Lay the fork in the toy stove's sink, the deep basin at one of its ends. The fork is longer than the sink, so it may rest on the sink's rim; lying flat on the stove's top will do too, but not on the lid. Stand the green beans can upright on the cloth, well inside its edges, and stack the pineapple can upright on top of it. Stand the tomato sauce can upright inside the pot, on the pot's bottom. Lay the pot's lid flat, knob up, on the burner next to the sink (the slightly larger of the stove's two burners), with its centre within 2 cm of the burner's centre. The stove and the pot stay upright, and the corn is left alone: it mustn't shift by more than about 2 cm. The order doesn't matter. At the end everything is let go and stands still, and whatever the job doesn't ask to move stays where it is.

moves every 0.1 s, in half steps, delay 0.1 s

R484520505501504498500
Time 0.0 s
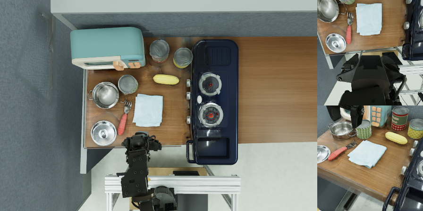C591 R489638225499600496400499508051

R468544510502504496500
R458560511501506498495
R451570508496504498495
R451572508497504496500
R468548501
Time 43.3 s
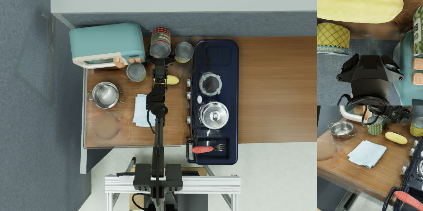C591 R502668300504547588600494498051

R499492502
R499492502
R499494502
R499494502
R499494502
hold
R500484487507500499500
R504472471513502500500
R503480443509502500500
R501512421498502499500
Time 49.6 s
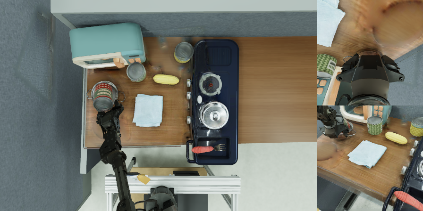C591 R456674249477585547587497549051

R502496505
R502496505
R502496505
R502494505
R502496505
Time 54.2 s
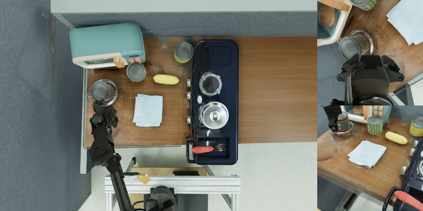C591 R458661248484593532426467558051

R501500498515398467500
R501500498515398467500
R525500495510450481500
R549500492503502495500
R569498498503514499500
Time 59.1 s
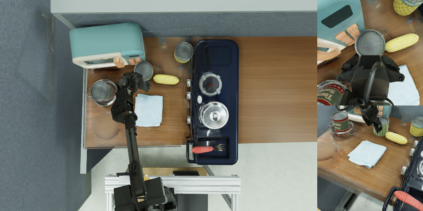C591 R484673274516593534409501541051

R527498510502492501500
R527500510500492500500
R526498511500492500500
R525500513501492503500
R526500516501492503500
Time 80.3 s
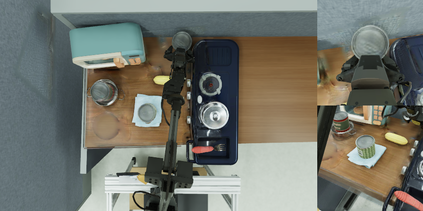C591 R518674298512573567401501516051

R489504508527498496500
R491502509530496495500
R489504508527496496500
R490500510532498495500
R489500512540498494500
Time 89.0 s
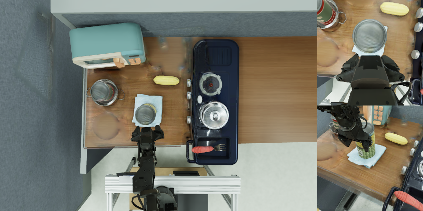C591 R491660231496594535401500489051

R502454471
R502456479
R501474489
R498486499
R500496500
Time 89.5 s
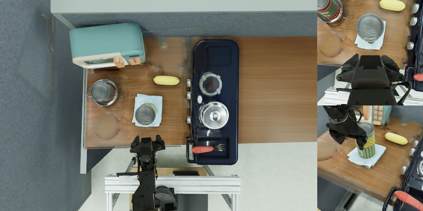C591 R491652225495594533401499489051

hold
hold
hold
hold
hold
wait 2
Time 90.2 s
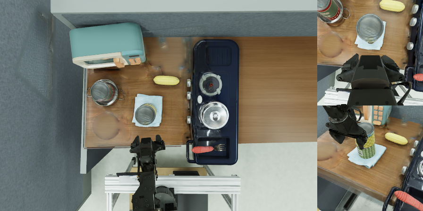C591 R491652225495594533401499489051

hold
hold
hold
hold
hold
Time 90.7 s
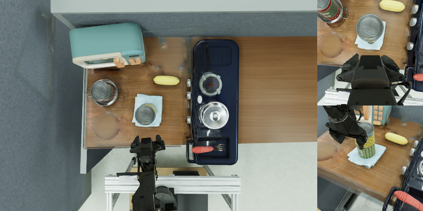C591 R491652225495594533401499489051

hold
hold
hold
hold
hold
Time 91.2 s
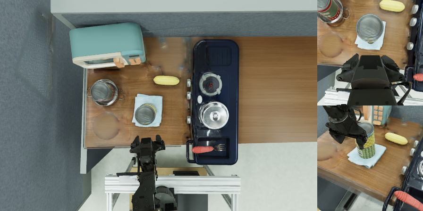C591 R491652225495594533401499489051

done
